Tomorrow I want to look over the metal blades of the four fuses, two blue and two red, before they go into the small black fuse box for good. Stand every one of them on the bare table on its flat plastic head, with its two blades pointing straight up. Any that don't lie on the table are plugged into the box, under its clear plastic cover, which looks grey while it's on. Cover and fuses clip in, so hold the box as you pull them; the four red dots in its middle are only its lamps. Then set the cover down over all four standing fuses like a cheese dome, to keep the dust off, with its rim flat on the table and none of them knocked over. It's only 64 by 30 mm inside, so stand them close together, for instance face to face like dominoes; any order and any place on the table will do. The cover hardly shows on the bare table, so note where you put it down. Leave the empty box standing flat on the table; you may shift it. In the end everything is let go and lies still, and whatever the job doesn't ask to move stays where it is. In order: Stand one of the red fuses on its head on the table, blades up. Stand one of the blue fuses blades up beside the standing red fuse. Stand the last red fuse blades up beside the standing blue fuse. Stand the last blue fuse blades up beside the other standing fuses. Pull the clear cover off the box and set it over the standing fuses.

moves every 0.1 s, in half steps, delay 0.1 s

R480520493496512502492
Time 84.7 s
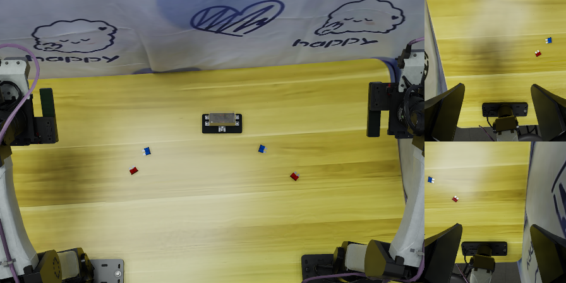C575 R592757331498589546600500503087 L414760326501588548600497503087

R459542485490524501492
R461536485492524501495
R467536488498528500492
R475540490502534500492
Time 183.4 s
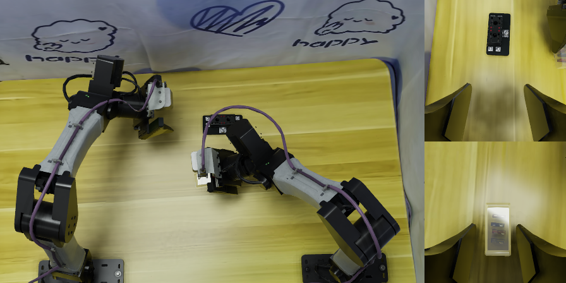C575 R499820314421561489486500599051 L480808348587549507508499400069

R534412502500518496500
R564450498495532488500
R588466502493544484500
R600470504491552483500
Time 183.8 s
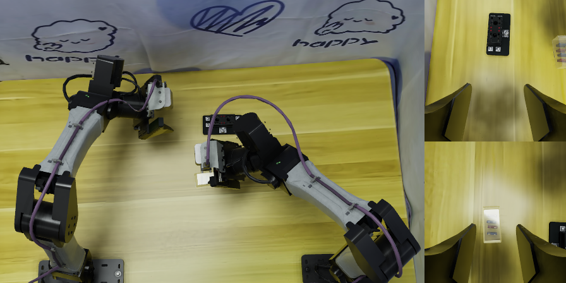C575 R504808315420560498496497600051 L480808348587549507508499400069

R600470506491554483500
R594472506491552483500
R576482501491542485500
R566488498489536487500
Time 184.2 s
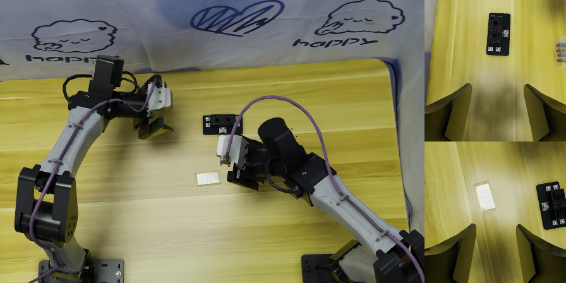C575 R516802317424564516518497598051 L480808348587549507508499400069

R560492496489532487500
R556490496491530489500
R550488495493526492500
R542488495495522492500
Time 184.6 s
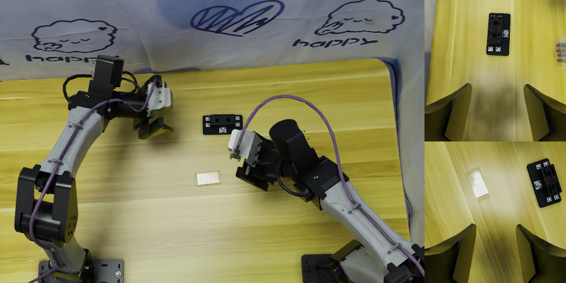C575 R522801318429567523530499595051 L480808348587549507508499400069

R538490494494520494500
R530492494494516494500
R524498496496512496500
R518504495498510496500
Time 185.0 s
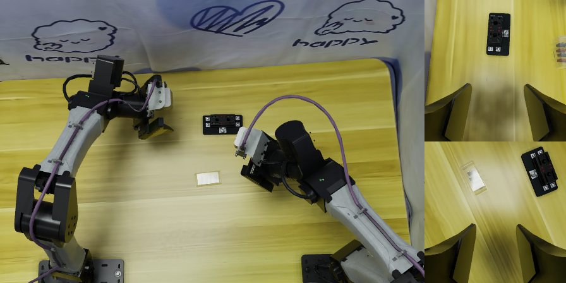C575 R525800318432569525535500594051 L480808348587549507508499400069

R516510497498508498500
R514508497498508498500
R512498501502506500500
R508490505504506500500
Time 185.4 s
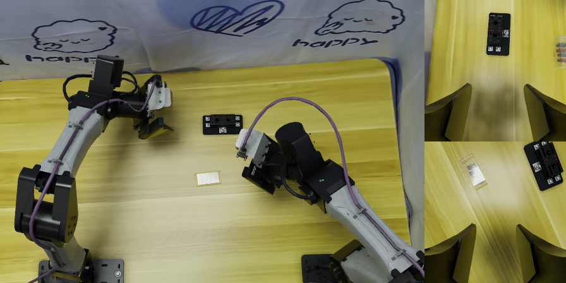C575 R526803317433570524536502593051 L480808348587549507508499400069

R508490505504506500500
R508488505504506500500
R508488505504506500500
R506488504504506502500
R504492502
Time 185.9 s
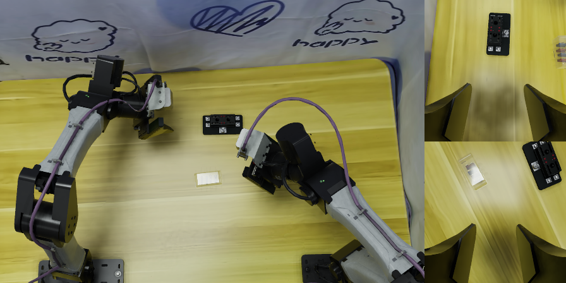C575 R526802317433570526537500593051 L480808348587549507508499400069

R504498502
hold
hold
hold
